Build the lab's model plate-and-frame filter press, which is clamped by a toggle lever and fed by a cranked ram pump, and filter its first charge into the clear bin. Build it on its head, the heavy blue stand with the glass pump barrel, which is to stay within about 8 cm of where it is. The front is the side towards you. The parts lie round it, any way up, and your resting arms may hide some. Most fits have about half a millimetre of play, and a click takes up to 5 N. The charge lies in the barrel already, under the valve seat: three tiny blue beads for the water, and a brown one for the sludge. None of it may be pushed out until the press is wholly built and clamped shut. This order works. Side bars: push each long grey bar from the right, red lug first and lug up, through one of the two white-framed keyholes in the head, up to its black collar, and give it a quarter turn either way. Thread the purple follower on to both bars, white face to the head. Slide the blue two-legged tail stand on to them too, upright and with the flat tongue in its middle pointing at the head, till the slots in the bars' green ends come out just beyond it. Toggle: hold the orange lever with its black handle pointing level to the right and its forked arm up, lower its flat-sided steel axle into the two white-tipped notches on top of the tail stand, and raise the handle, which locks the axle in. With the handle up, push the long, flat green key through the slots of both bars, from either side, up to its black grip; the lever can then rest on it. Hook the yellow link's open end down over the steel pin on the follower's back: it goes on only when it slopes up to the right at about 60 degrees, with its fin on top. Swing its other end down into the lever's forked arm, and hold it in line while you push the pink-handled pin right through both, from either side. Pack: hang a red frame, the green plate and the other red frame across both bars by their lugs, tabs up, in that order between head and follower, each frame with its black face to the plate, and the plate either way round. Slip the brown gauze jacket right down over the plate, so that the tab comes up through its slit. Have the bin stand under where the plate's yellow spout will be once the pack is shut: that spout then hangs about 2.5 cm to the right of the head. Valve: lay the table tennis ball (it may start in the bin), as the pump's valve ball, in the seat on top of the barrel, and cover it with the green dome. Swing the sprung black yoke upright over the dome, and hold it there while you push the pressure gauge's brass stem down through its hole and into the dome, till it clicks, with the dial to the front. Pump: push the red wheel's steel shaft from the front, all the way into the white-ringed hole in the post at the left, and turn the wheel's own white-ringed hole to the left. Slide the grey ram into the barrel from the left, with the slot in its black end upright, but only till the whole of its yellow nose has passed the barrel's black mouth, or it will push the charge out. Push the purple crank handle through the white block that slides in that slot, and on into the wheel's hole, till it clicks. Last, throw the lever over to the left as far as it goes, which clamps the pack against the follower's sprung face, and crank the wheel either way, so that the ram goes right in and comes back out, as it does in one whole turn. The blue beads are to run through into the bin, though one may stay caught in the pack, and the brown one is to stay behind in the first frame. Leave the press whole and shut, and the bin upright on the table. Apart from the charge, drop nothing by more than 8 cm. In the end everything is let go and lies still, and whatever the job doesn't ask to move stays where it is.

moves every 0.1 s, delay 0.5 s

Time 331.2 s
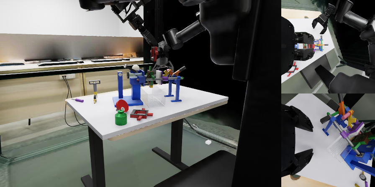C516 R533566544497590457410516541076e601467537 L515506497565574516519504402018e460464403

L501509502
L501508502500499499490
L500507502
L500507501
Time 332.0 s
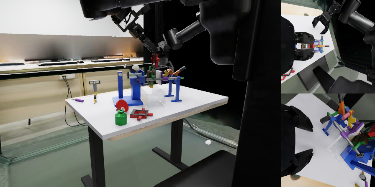C516 R533566544497590457410516541076e601467537 L516514500568571516523501403018e460470405

hold
hold
hold
hold
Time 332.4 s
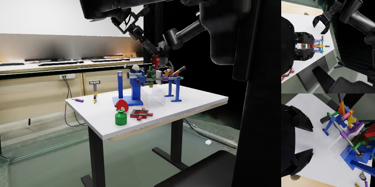C516 R533566544497590457410516541076e601467537 L516516500568571516523500403018e461471405

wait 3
L501514500
L502527500501501500490
L502534498
L501529499
L501523499
L501513500
L500510499
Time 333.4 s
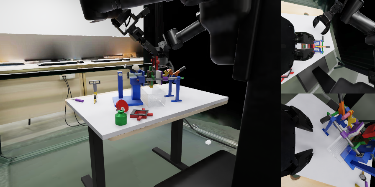C516 R533566544497590457410516541076e601467537 L516519500568571517523501403018e461472405

L499510500
L500512500
L500510500
L500507500
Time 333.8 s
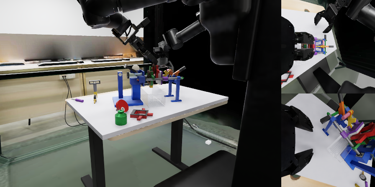C516 R533566544497590457410516541076e601467537 L517530500569571516523501403018e462476405

L500505500
L500505500e502507500
L500506500e502507500
L500505500
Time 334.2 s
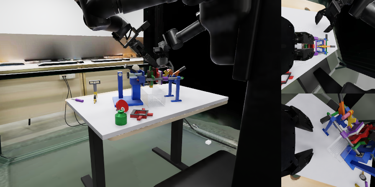C516 R533566544497590457410516541076e601467537 L517534500569571516523501403018e462477405

L499503500
hold
hold
hold
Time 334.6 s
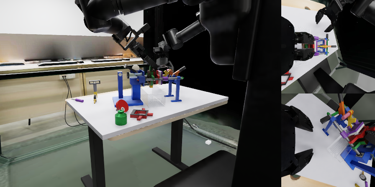C516 R533566544497590457410516541076e601467537 L517536500569571516523501403018e463479405

hold
L499501500500500500514
L500501500500500500510
L499501500500500500508
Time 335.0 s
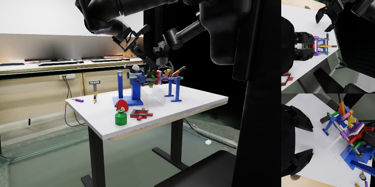C516 R533566544497590457410516541076e601467537 L517537500569571516523501403018e463480405

hold
hold
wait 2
L493491498
L485483497
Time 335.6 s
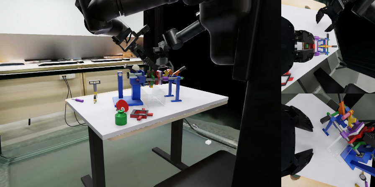C516 R533566544497590457410516541076e601467537 L517538500569571516523501403026e463480405

L479478498
L478477498
L491484485500500502540
L504490473500501503540
L512493465500503503540
L508495476500502503527
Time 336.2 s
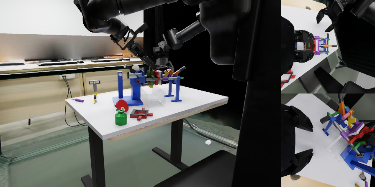C516 R533566544497590457410516541076e601467537 L514534499569570516522500402026e462478403

L505499475500502503515
L505501469501503504507
L505502462500504505500
L506502474500503503500e503498480
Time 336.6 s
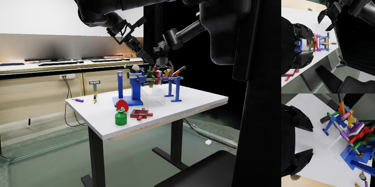C516 R533566544497590457410516541076e601467537 L512529491567572515521501402058e461474397

L501507476500503504500e504499481
L496513471500504506500
L494516465499506507500
L497511475499504505500
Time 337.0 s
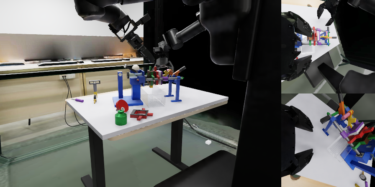C516 R533566544497590457410516541076e601467537 L514528480564576513517502402080e462471387

L494515480499504505500
L488522479500505507500
L486527475499506507500
L491518481499504504500
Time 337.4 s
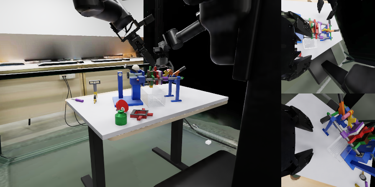C516 R533566544497590457410516541076e601467537 L513533467558581509511504401080e463469378

L489519485499504505500
L484525485499505507500
L482529481499505507500
L488520486499503504500
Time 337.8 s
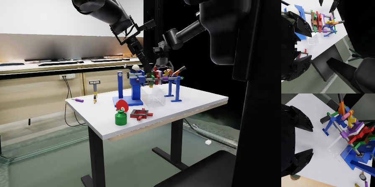C516 R533566544497590457410516541076e601467537 L510539461552585506504504400080e465467373

L487520487499503505500
L484525487500505507500
L483528485499505507500
L488521488499504504500
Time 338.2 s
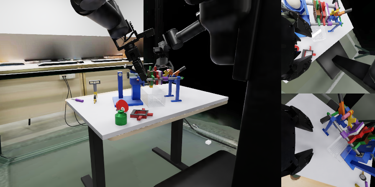C516 R533566544497590457410516541076e601467537 L505548454544590502497504400080e466467371

L490517491500503503500
L490516492500503504500
L490515492499502503500
L493512494499502502500
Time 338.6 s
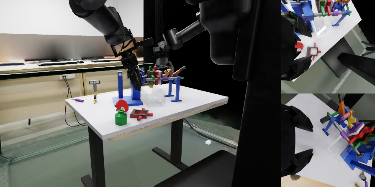C516 R533566544497590457410516541076e601467537 L498557449536593499491503400080e466467369

L494510496500502502500
L496508497
L497506497500501501500
L498506497
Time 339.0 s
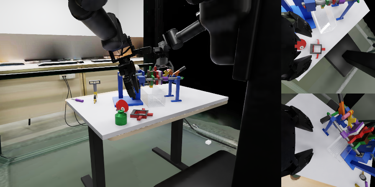C516 R533566544497590457410516541076e601467537 L494564446531595497486502401080e467468369

L498505497500501501500
L497505497
L498505498500501502500
L499504498
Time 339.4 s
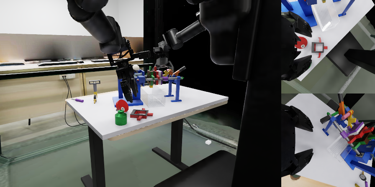C516 R533566544497590457410516541076e601467537 L491568444528596496483501401080e467469369

L501502499
hold
hold
hold
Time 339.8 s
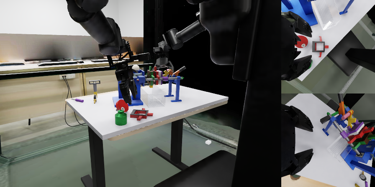C516 R533566544497590457410516541076e601467537 L489570443526597496482501402080e467469369

L504511500
L506519499
L507521497
L504514498
L503511499
L502510499
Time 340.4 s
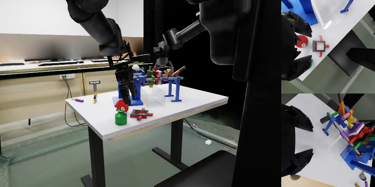C516 R533566544497590457410516541076e601467537 L489571443525597496482501402080e467470369

L503510499
L502508499
L502507499
L501506499
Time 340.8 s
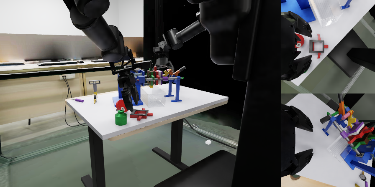C516 R533566544497590457410516541076e601467537 L492577443525597496481501402080e467473371

L501505499
L500505500
L501505500
L501503499500500500460
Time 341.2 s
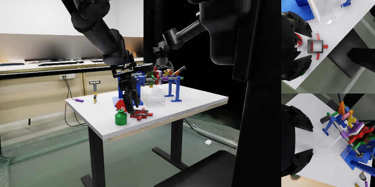C516 R533566544497590457410516541076e601467537 L493580442525597496481501402080e467474372

L500501499500500500460
L499500500499499500460
L499499500500499500460
L500499501500499500460
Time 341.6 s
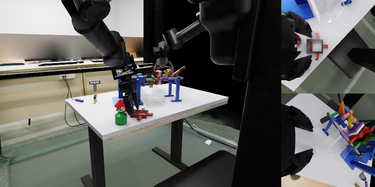C516 R533566544497590457410516541076e601467537 L493582442525597496482501402080e467475372

L500499501500500500460
hold
hold
hold
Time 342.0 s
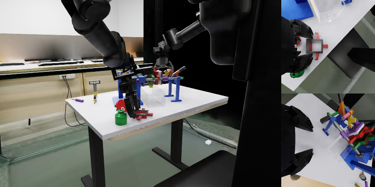C516 R533566544497590457410516541076e601467537 L493583442525597496482501402064e467475372

hold
R500478498501501501460 L501482503501499499490
R499457495502502502460 L501465506502497499490
R496443494503503504463 L502452518507493498490
R496443490502503504479 L504448526510489497490
R497444489502503504493 L506447530511487496490
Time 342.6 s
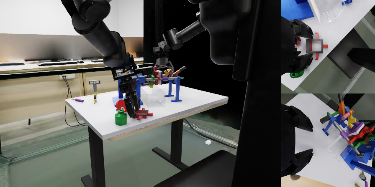C516 R533566544497590457410516541076e602466537 L493583442525597496482501402064e467474372

R496443489503504504500 L506447531511487496490
R496443489504505504500 L507448534510487495490
R495443488504505505500 L508449535510486494490
R495444487504505505500 L509451538511485493490
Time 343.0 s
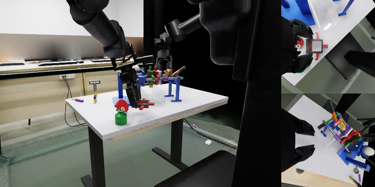C516 R533551542492591459412513545038e610455539 L495569446529596502489506401064e467469368

R496445487504505505500 L509453538510485492490
R496445486504505506500 L510455540509485491490
R496445486504506506500 L511456542509485490490
R496444486505506506500 L513457542508486490490
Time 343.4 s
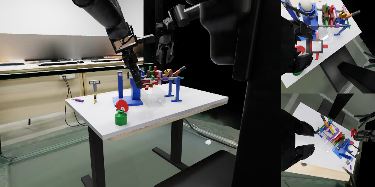C516 R533529538485592463415507552035e619441539 L499549458534592521509520402064e469462363

R496444487505506506500 L512457542506487490490
R496444486505506506500 L513457544505488489490
R496445486505507506500 L513458545505489489490
R497466492504504504500 L510467540503491490490e490519537
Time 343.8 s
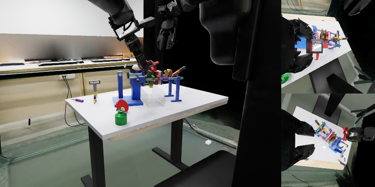C516 R532508533476592469420499560035e628429536 L503531473538583541533529410064e468460364

R498487498 L509475535501492491490e493521537
L510482532500493491490
L507487523501496494490
L505492520501497496490
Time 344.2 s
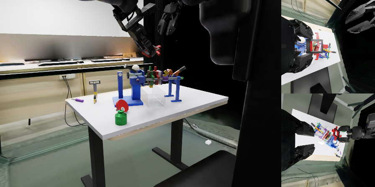C516 R530487527466591476427490567035e633420532 L508515490542573554554528421064e464463373

L504497519499496496490
L505497518499497496490
L503497515500498497490
L502498512500498497490
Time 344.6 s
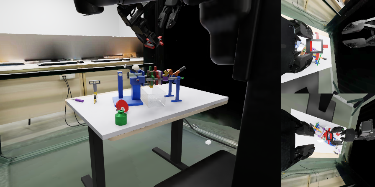C516 R530481526463591479428487568035e635417530 L512506503545566560565522427064e461469387

L502499509
L501499508500499498490
L501499507
L500500506500498499490
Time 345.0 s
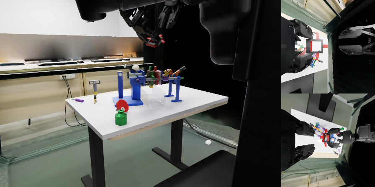C516 R530481526463591479428486568035e635417530 L514504511546564561569517430064e461472395

L501500506499498499490
L501500506
L500498505500499499490
L499499502
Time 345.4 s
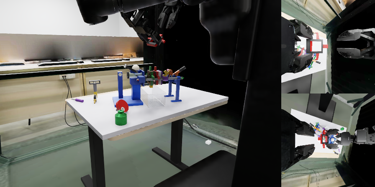C516 R530481526463591479428486568035e635417530 L515504514547563562570515431064e461474399

hold
hold
hold
R496509497500499499500
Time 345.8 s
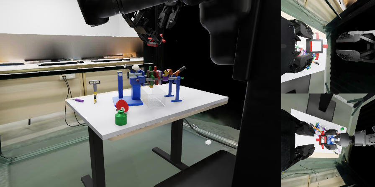C516 R530481526463591479428486568035e635417530 L516504516547563562572513432064e461474401

R492517494
R491520493500499498500
R494517494
R495513496
R497511497
R498510497
